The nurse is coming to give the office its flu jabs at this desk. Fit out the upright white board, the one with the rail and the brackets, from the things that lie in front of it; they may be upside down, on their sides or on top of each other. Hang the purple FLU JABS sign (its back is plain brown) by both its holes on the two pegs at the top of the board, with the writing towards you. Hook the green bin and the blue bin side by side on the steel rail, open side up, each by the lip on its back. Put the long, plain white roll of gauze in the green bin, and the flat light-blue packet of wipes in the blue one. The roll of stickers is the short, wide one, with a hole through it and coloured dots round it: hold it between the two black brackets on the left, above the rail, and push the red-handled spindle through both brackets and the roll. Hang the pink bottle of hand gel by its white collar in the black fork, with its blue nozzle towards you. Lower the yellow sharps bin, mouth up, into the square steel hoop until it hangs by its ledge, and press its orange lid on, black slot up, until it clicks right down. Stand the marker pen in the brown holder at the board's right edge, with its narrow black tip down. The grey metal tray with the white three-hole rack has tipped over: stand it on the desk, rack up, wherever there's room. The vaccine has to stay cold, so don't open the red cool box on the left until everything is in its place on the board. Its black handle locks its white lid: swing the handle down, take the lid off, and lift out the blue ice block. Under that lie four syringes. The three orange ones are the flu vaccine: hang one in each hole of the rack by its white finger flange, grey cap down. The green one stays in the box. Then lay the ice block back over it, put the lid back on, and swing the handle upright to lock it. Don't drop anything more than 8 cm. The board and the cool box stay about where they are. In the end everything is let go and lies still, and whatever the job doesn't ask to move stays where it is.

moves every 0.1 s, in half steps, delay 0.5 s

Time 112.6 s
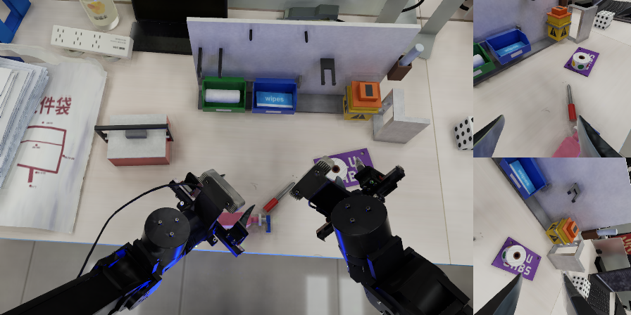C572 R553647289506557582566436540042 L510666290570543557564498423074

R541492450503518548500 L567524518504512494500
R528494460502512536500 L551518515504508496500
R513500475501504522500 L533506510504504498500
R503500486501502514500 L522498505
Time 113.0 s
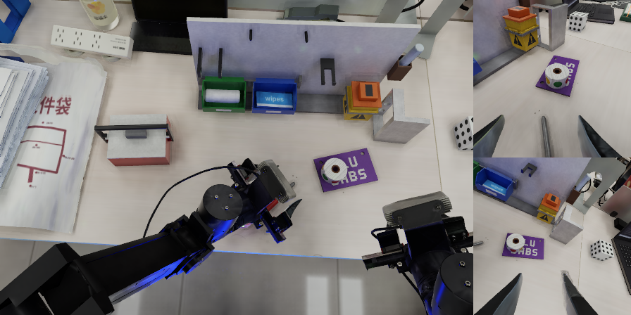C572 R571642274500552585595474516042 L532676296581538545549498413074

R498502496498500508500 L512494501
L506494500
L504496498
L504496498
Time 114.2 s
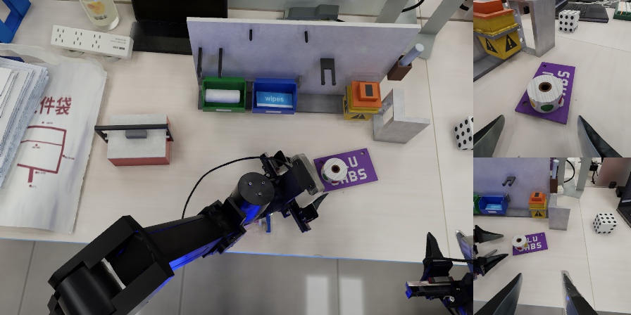C572 R578640266496550587600501504042 L543681299584536541544499410074

L510502503
L520504507
L533512514
L539522518
L539524520498500500500
L537522520
L527516516
L517512511
L506508506
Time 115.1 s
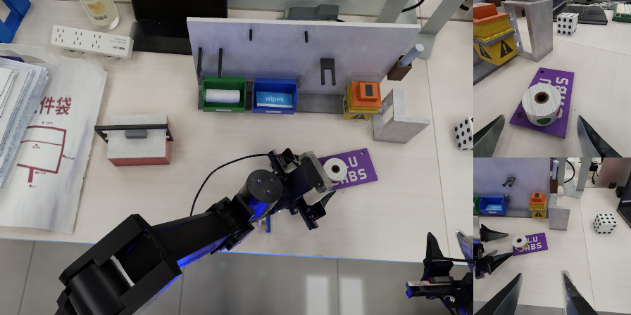C572 R578640266496550587600501504042 L549682301585535541543499410074

L502506502
L500506502
L500504502
L498504502
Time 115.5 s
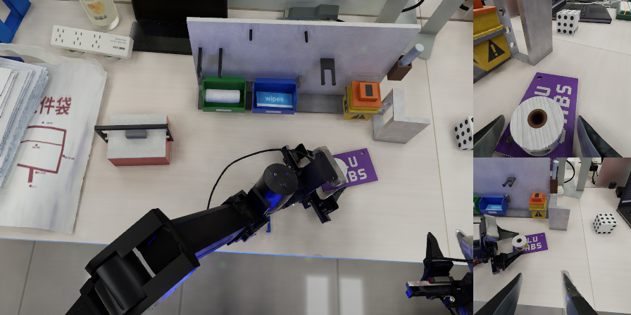C572 R578640266496550587600501504042 L555685304585535540543499410074

L498504502
L498504502
hold
hold
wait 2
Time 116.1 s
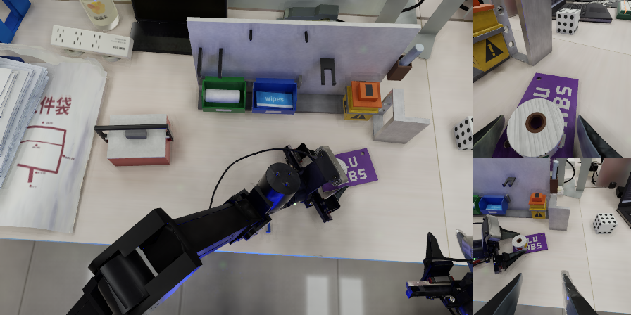C572 R578640266496550587600501504042 L555685304585535540543499410074

L500500500500500500462
L500500500500500500462
L500498500500500500475
L500498500500500500490
L500500500500500500490
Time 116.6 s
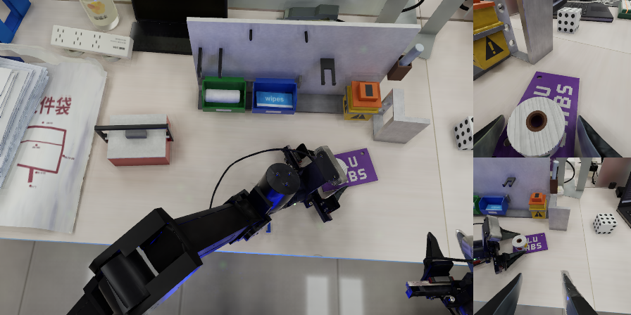C572 R578640266496550587600501504042 L555685304585535540543499410074

L500500500500500500490
hold
hold
hold
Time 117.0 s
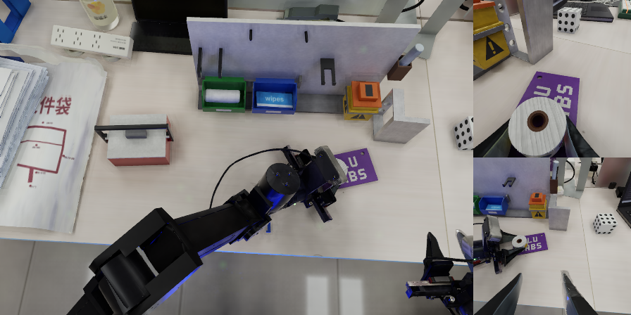C572 R578640266496550587600501504042 L555685304584535540544499410048

hold
L500488500
L500478500
R496500500500498498500 L492452500494494496490
R494502500498496496500 L484426501489488489490
R480508507489486487500 L456406505476472473490
R467516512483476477500 L432404508466460464490
R445526517474460461500 L407412513455448449490
R433530518469448450500 L387418523450440437490
R423532521469438442500 L375430527450440427490
R421532521468434440500 L374436529453442423490
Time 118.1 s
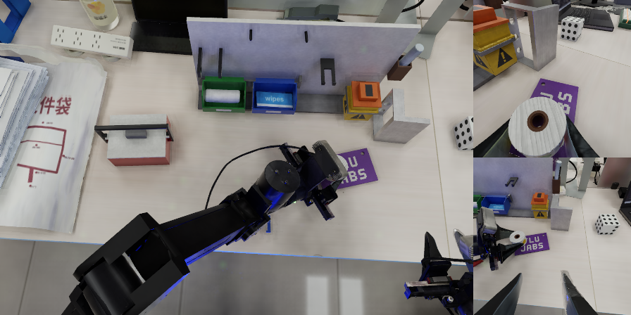C572 R576640267493551586600499509042 L551676304583534544550489414048

R421532521471428442500 L374442533457446418490
R423532519473426442500 L372446536461450414490
R423532517473422444500 L376452543467454414490
R425532516473420445500 L385458547473458413490
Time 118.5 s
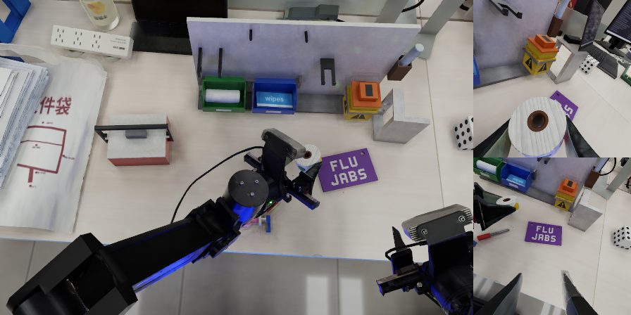C572 R562645271483569571588479542042 L531663307573524564566448445048

R427534514475418449500 L407464552480466425490
R429536512475416449500 L423468555486474435490
R433538512475414451500 L453476557493484454490
R437542512475414453500 L473486558496490470490
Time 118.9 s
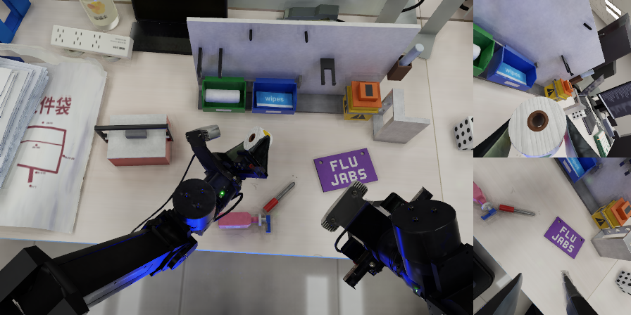C572 R546650276482586548549466580042 L506656314556511582542411484048

R448548507476418459500 L491494547497496486490
R454552505476422461500 L500496538500500494490
R470554502480436469500 L503500524
R480558501482448473500 L503502512
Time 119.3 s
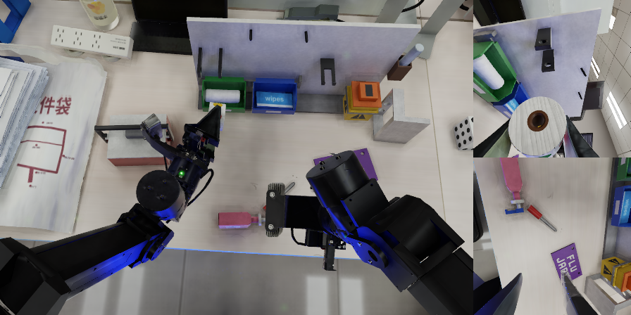C572 R531656281490596526492473596042 L490651324540501592505400499048

R496550498489464481500 L504502504
R502544496491476486500
R506526494496488492500
R508518494496494494500
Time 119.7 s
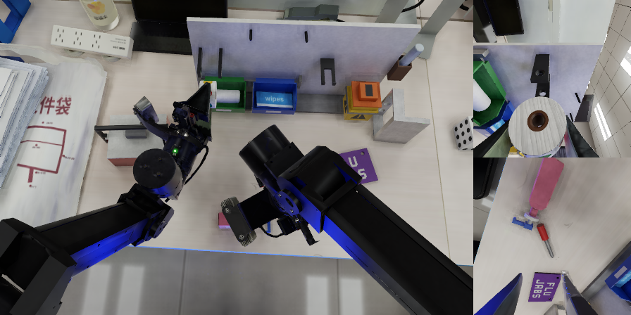C572 R520666285501599511446491583042 L489650332538499593498400499048

R510508491498496496500
R510506491498498496500
R510502491496498494500
R512500491496498494500
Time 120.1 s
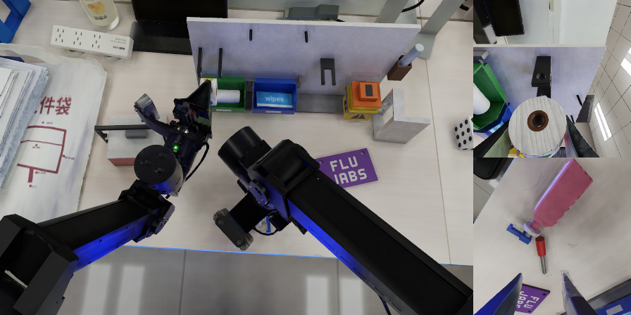C572 R518674286507600507433499574042 L489651332538499593498400499048

R512500491496498496500
R511500489496498496500
R508500492
R504498494
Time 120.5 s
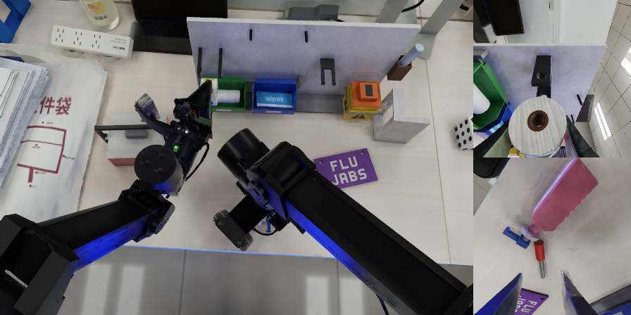C572 R518675286507599508432499574042 L490651332538499592498400499048

R502498496
hold
hold
hold
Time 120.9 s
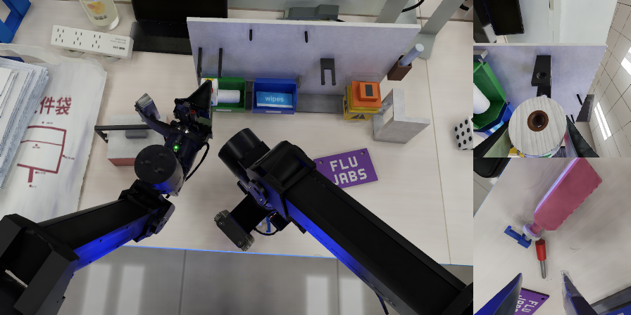C572 R519676286508599506432501573042 L490651332538499592498400499048

hold
hold
R502510502
R504522502
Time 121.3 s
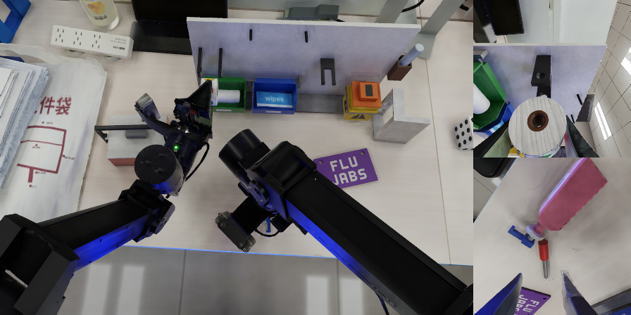C572 R519675285508599506432501573042 L490651332539499592499400499048

R504538506502500498500
R505548510
R503554510
R503554510
R500540508
R500528508
R500516506
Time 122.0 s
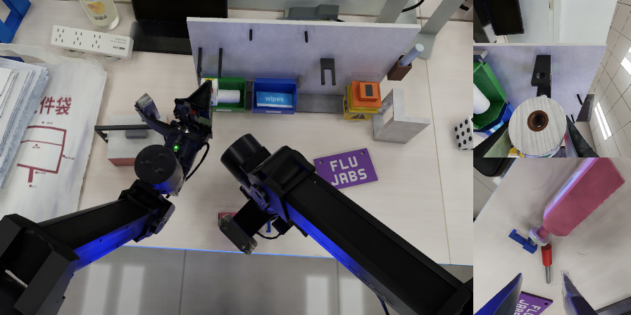C572 R521681285509599506431502573042 L490651332539499592499400499048

R502510504
R500506502
R500506502
R500506502
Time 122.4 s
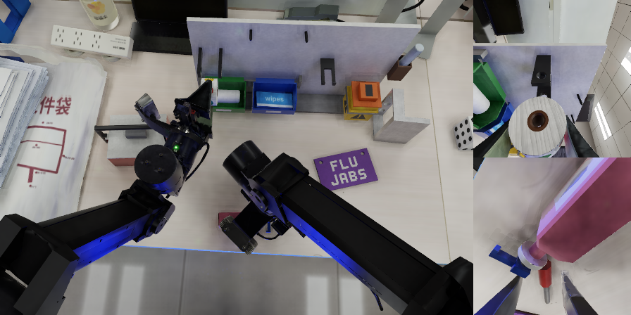C572 R521688285509599507431501573042 L490651332539499592499400499048

R500506502
R500504502
hold
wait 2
R500500502500500500464
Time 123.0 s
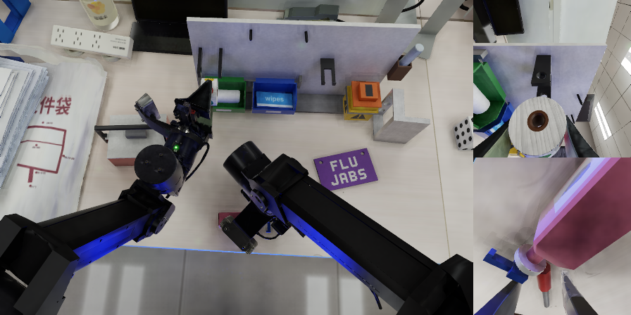C572 R521689286509599506431502573042 L490651332539499592499400499048

R500500502500500500464
R500500500500500500477
R500500500500500500493
R500500500500500500493
R500500500500500500494
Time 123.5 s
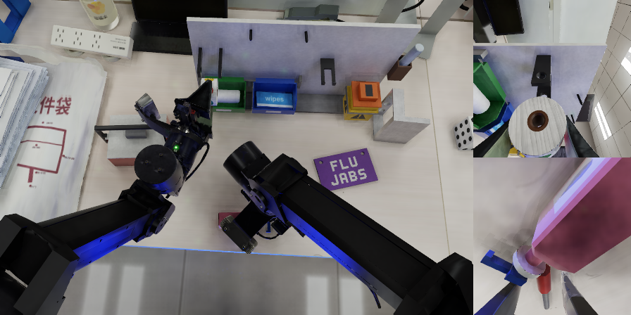C572 R521689286509599506432502573030 L490651332539499592499400499048

hold
hold
hold
hold
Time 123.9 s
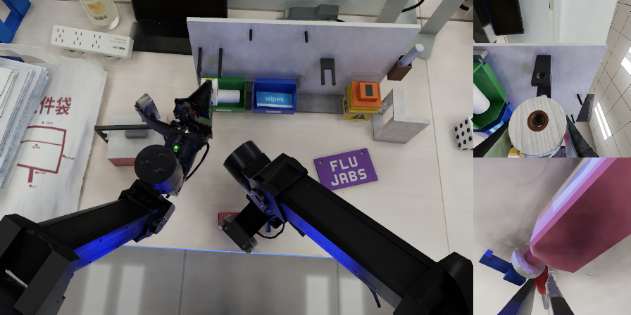C572 R521689286509599506432502573014 L490651332539499592499400499048

R500488500
R500478500
R500456502504510504490
R502438502510520507490
R503426510521544517490
R503428516527564524490
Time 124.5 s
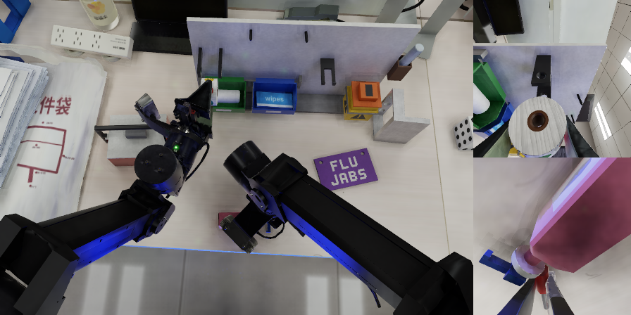C572 R521689286509599506432502573014 L490651332539499592499400499048

R503442524532580534490
R502450530535588542490
R500456536535590548490
R498458540533590554490
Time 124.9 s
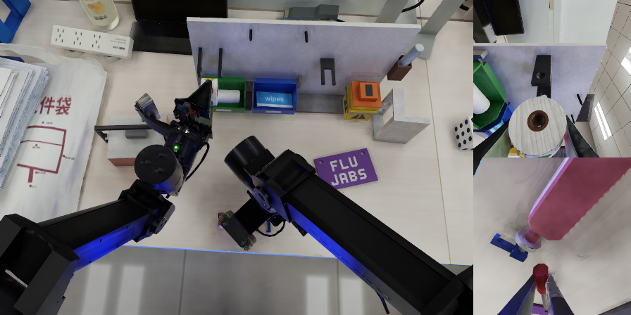C572 R521679287506599512441494580014 L490651332539499592499400499048

R498462542532588560490
R497462544530586564490
R497462544528584570490
R497462546528580574490
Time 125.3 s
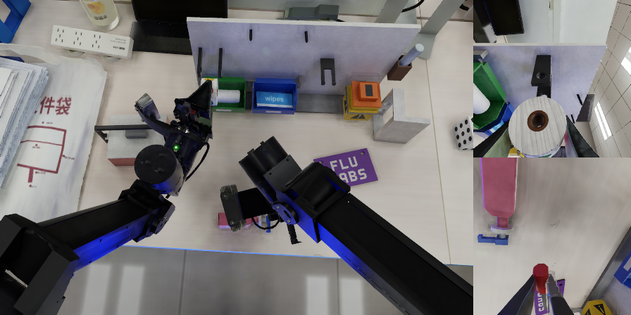C572 R522670290495595531490469594014 L490651332539499592499400499048

R497460548527576579490
R497458550525574583490
R497458548523570587490
R497460548523566591490
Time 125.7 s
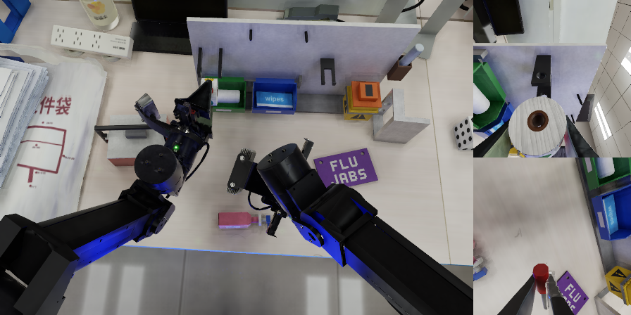C572 R521666297485584552550461577014 L490651332539499592499400499048

R497458550524562595490
R497456552526558597490
R497460552524552599490
R499462552522548601490
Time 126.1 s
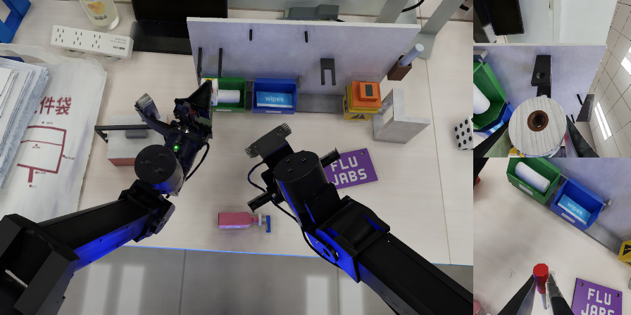C572 R521662304479567571591487540014 L490651332539499592499400499048

R497460552522542605490
R499460554524538605490
R497460554524530603490
R497460554524526601490
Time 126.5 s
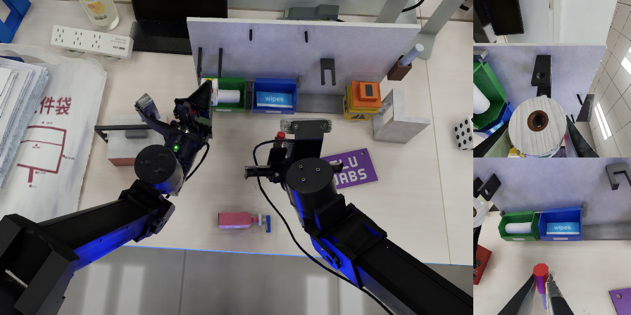C572 R520657313477545586593537506014 L490651332539499592499400499048

R493458556523520591490
R493462556521514581490
R491468555517508559490
R487474553515506543490
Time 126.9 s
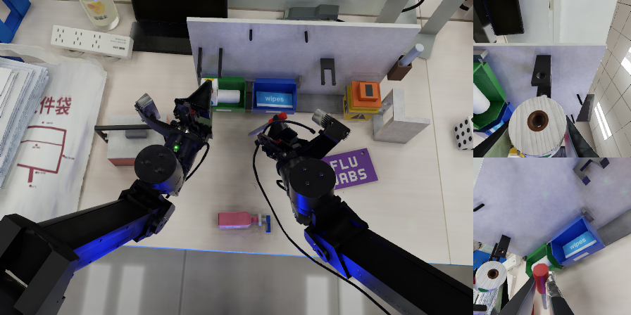C572 R520654323479522595556583493013 L490651332539499592499400499048

R487478545510504525490
R488482537507502514490
R495484524504500508490
R497490514
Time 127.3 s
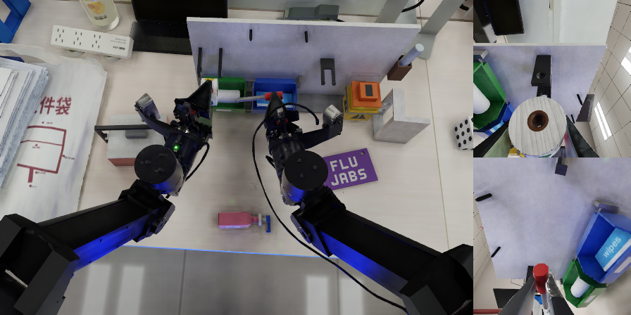C572 R518651333484504599511599498013 L490651332539499592499400499048

R498492504
R498490502
R498490500
R498490500
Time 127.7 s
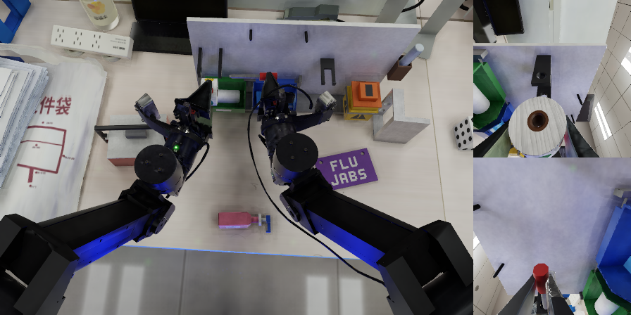C572 R516649341486499599501600501013 L490651332539499592499400499048

R498490500
R498490500
R498490500
R498492500
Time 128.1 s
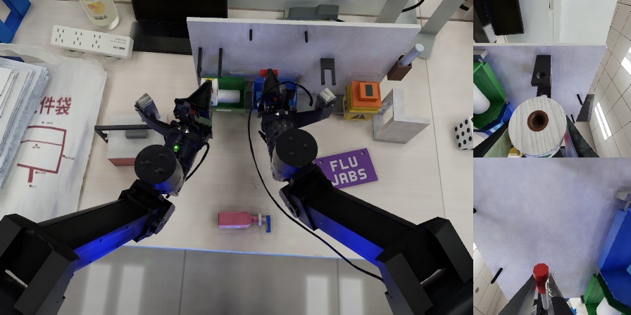C572 R516649341486499599500600501013 L490651332539499592499400499048

R500494500
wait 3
L498500506
L497500512
L497500510500498502490
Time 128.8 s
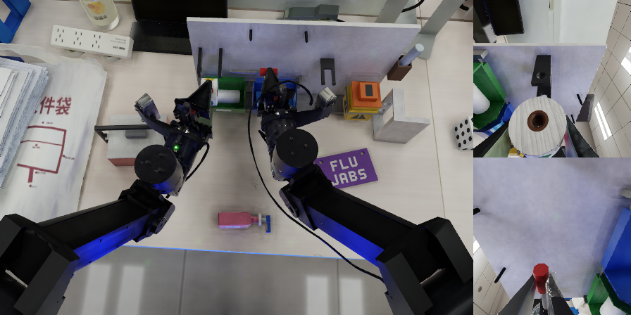C572 R516648342486498599500600502013 L490651332539499592499400499048

L499502510
L501502514
L501502516
L499502516
L499500516
L501500516
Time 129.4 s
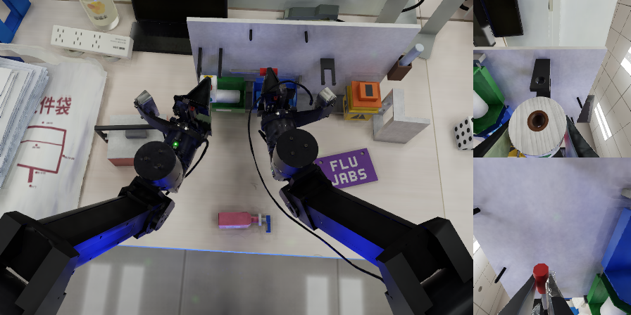C572 R516648342486498599500600502013 L489650334538499592499400499048

L501502512
L501504512
L501502514
L499500516
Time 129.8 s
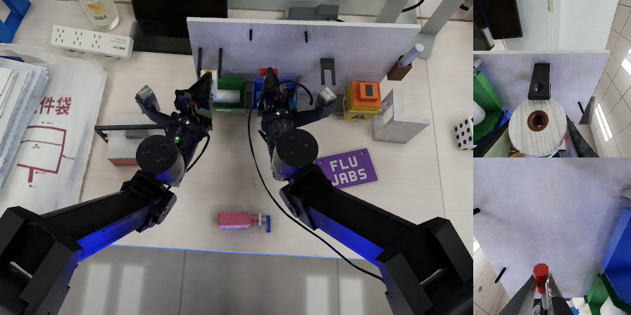C572 R516648342486498599500600502013 L489650337538499593499400499048

L501500516
L501502516
L501502516
L499502514
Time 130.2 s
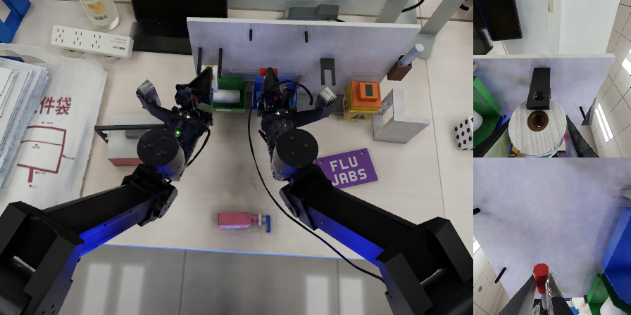C572 R516648342486498599500600502013 L490651340538499593499400499048

L500500508
hold
hold
hold
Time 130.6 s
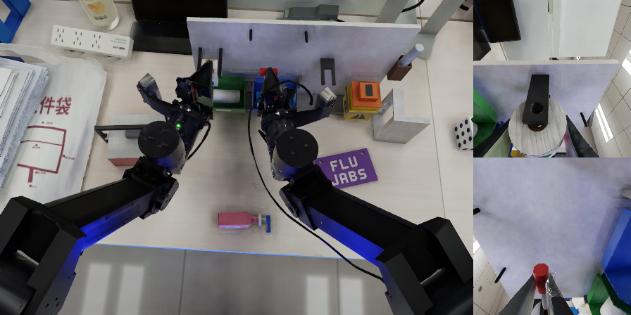C572 R516648342486498599500600502013 L490651343538499593499400499048

R496500500
R492500498500502500490
R486500499
R482504499
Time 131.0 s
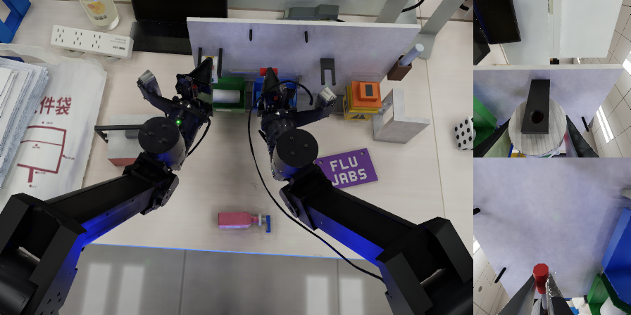C572 R516648342486498599500600502014 L490651344538499593500400499048

R484508501
R488510501
R494510500
R498510500
R498510502
R498510502
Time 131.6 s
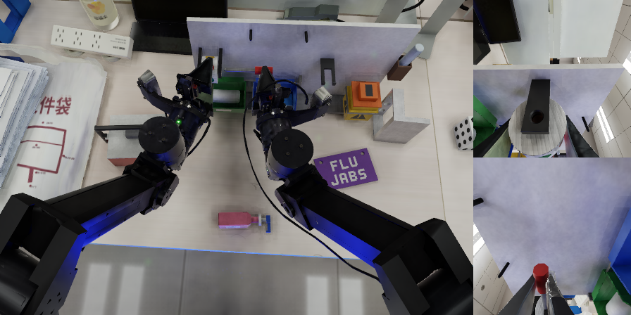C572 R513647341485497599499600503014 L490651344538499593500400499048

R498510500
R498508500
R498504500
hold
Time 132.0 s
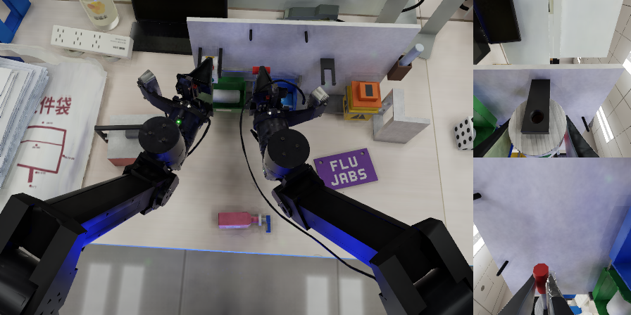C572 R513647341486497599499600503014 L490651344538499593499400499048

hold
hold
R496500500
R490500499
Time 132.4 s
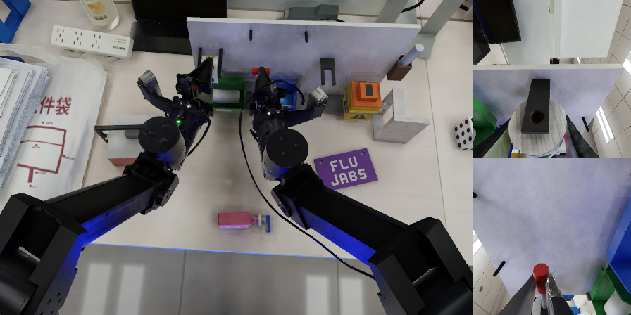C572 R512648342486498599499600502014 L490651344538499593499400499048

R484500499
R484500499
R482498499
R482498499
R480498499
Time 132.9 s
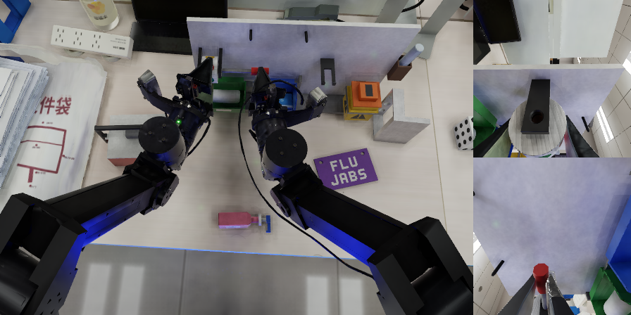C572 R512648342486498599500600502014 L490651344538499593499400499048

R482498499
R482498499
R482498499
R480500499
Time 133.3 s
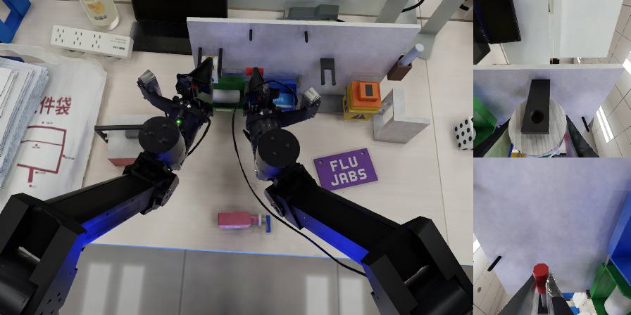C572 R509648342487498599500600502014 L490651344538499593499400499048

R482498499
R488498499
R494498498
R496498498
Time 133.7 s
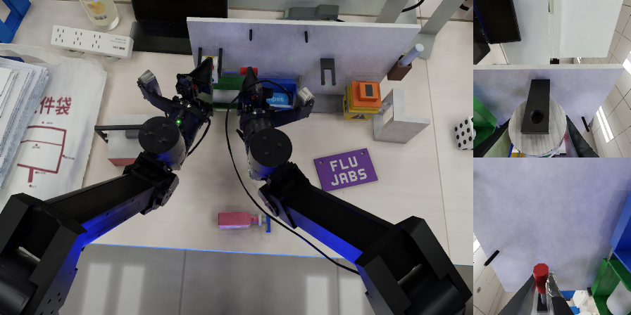C572 R506648342487498599500600502014 L490651344538499593499400499048

R496500498
R496498498
R496498498
R496498498
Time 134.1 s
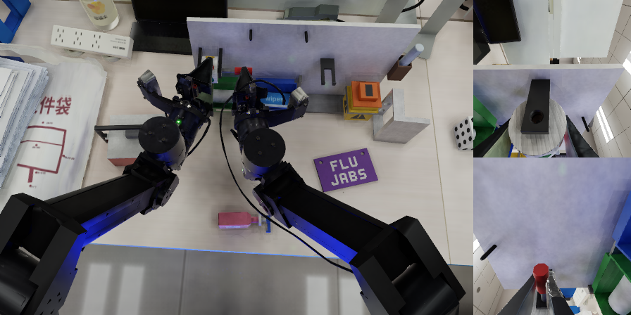C572 R505648342487498599500600502014 L490651344538499593499400499048

R496498498
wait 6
R492498498 L498500500500500500517
R486498501 L498500500500500500517
R486500501 L500500498500500500513
R486500501
R484498501
R484498501
R486498501
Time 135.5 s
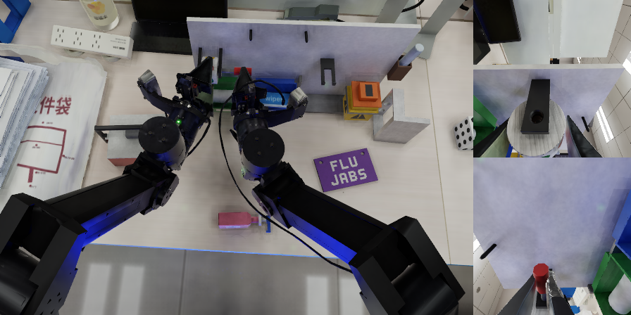C572 R504648342487498599500600502014 L490651344538499593499400499062

R486498501
R486500501
R492498500
hold
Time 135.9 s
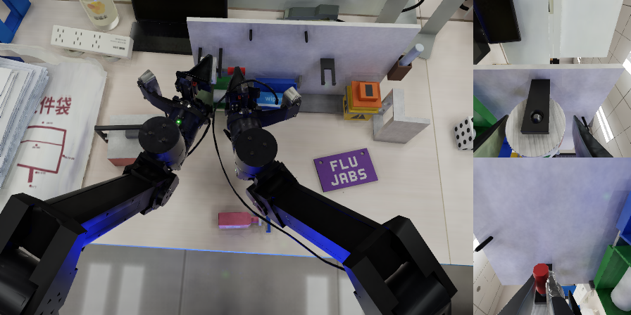C572 R501648342487498599500600502014 L490651344538499593499400499064

hold
hold
R498498500500500502540
R498498500500500502540
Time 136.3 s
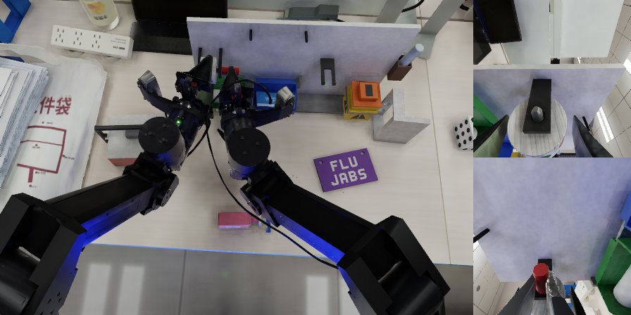C572 R499648342487498599500600502014 L490651344538499593499400500064

R502502500500500500540
R512506505498504500540
R512504505498504500533
R510506503498504500518
R506506500498502500505
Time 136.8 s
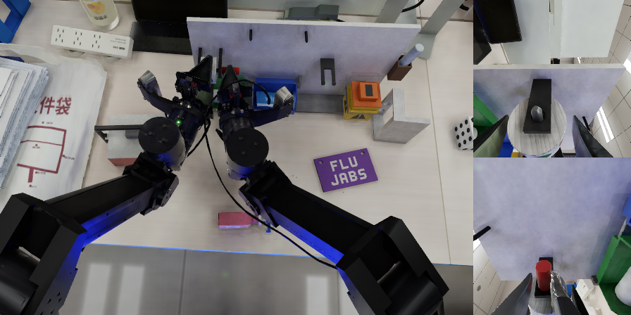C572 R496647341485497599499600503042 L490651344538499593499400500064

R502504500
hold
hold
R502500494 L498500496
